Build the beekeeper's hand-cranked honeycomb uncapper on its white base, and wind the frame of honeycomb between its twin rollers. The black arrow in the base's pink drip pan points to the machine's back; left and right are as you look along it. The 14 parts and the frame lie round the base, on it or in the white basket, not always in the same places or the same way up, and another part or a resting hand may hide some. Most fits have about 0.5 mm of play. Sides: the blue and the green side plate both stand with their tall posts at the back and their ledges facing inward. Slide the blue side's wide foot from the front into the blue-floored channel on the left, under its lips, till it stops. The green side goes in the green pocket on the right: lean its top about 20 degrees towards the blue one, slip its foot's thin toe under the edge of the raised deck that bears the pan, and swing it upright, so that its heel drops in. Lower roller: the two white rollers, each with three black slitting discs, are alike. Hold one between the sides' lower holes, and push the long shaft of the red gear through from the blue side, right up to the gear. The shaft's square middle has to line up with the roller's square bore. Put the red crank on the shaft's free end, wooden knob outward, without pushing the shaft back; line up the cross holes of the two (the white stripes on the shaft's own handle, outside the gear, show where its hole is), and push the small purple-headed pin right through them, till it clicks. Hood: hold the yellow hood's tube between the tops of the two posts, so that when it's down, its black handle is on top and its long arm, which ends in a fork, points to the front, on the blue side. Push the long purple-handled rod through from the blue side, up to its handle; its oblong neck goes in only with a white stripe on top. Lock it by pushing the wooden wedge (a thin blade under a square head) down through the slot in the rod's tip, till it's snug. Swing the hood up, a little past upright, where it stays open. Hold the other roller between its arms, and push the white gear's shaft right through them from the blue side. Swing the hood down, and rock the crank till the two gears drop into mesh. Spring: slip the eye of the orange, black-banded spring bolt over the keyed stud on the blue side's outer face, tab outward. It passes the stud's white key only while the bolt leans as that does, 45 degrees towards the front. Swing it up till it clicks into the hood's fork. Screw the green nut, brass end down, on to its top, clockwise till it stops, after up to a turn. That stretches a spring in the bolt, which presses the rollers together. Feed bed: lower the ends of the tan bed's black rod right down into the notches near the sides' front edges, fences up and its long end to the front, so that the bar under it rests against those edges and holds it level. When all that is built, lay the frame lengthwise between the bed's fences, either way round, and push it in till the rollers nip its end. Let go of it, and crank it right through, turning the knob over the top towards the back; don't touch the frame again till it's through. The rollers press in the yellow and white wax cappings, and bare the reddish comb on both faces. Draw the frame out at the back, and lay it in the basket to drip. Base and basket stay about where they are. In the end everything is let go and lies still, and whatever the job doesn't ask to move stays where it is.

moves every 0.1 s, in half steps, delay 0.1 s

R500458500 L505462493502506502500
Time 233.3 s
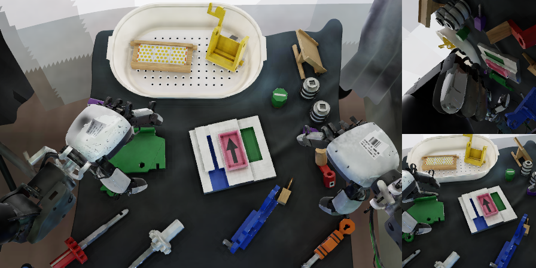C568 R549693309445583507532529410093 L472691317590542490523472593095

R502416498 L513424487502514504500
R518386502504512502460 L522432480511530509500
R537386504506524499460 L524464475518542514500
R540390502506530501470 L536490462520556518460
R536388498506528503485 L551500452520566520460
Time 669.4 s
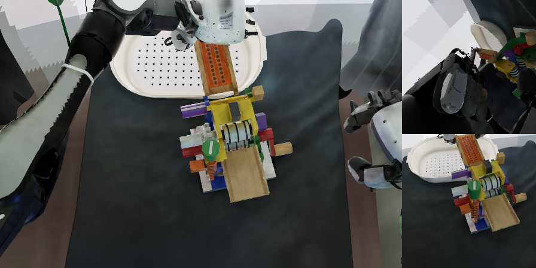C568 R556662310446581522514534407034 L501677369505599485598499522059

hold
hold
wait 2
L514492517505490491490
L529484531510482481490
L523480544514472476490
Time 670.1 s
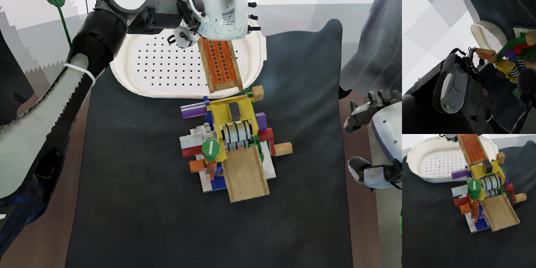C568 R556662310446581522514534407034 L504675373512599489596491527059

L513482543510470479490
L500486542508468481490
L498488542508466481490
L490492539506464483490
L487496534502466484490
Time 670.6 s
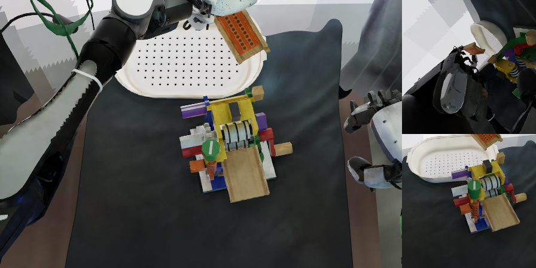C568 R556662310446581522514534407034 L507670382529596502584474547059

L479504530501464486490
L473508527499462486490
L470516519495464488490
L465520516493464491490
L459526510491462493490
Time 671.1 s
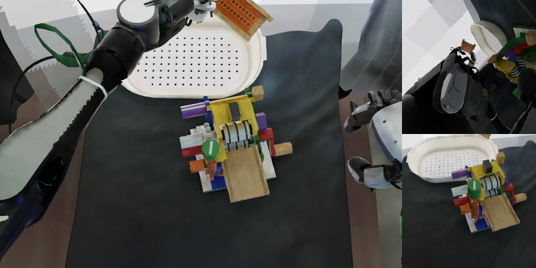C568 R556662310446581522514534407035 L501671389539591513560465572059

L458530504487462493490
L457536495485464496490
L453540491484464498490
L454546483482466500490
L453550477480466500490
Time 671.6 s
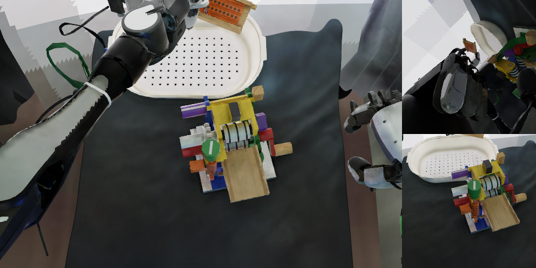C568 R556662310446581522514534407035 L491678388539591514533473590059

L456552468478466500490
L456552462476468503490
L459552456474472505490
L465548457476476505490
L476536466482482504490
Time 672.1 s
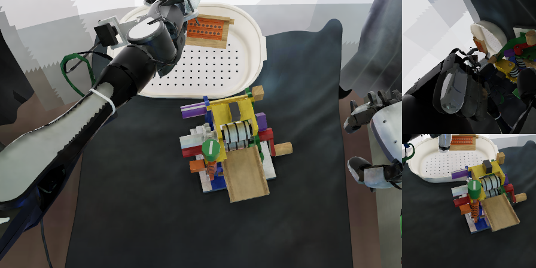C568 R556662310446581522514534407035 L482690380535594505508492599059

L486534477490490503490
L490534483492494501490
L492532485494496503490
L493528489494496503490
L493524491496496502490
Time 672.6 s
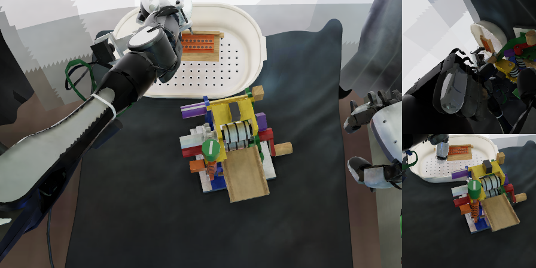C568 R556662310446581522514534407035 L478697376534594501501499600059

L495520492
L495518492496498502490
L495518492
L497518492496496500490
L495516494
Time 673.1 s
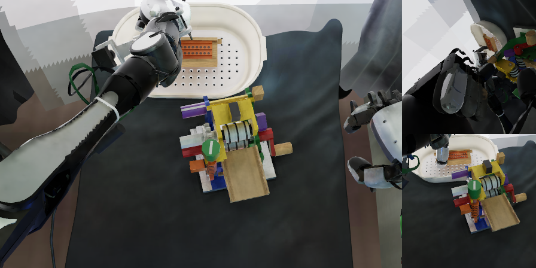C568 R556662310446581522514534407035 L478700374534594499499501600058

L496510498
L498506498
L498504498
L498504498
L498504498
hold
L500508500
L502512500502502500490
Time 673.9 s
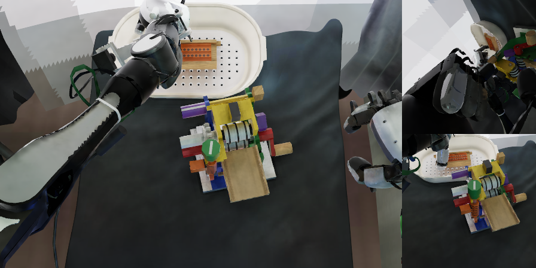C568 R556662310446581522514534407035 L477701374534594499498502600058

L504514498
L502508498
hold
hold
hold
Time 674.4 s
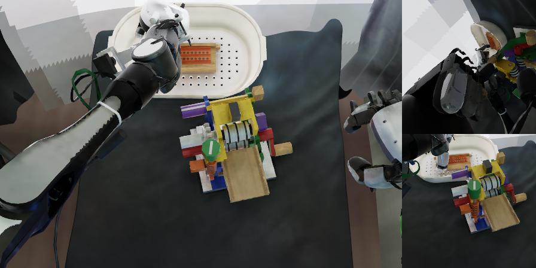C568 R556662310446581522514534407035 L477703374533594500498501600058

hold
L502504500
L502508500
L500510500
L500512500
L496506500
L496506498
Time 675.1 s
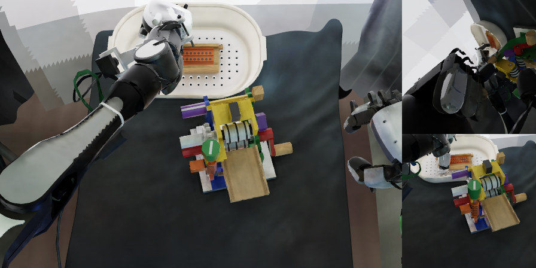C568 R556662310446581522514534407035 L479704374534594500499501600058

L496504498
L496504498
L496506498
L496504498
L496504498
L496504498
L500500500
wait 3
L500500500500500500517
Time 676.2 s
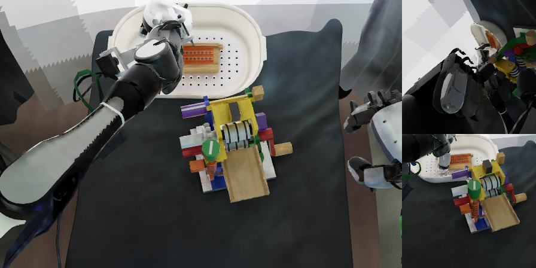C568 R556662310446581522514534407035 L479704374534594500499500600058

L500500500500500500517
L500500500500500500514
L502498500500500500509
L502498500500500498507
L502498500500500498506
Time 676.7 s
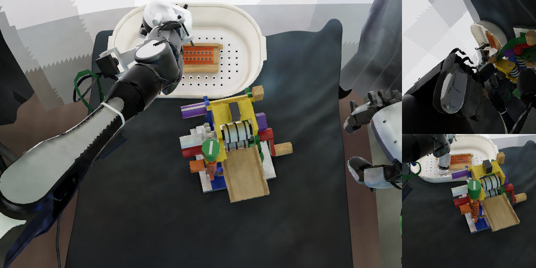C568 R556662310446581522514534407035 L478705374534594500499501600064

L500498502500500500505
L500498502500500500505
L500500500502500500505
L500500500502500500505
L500500500500502500505
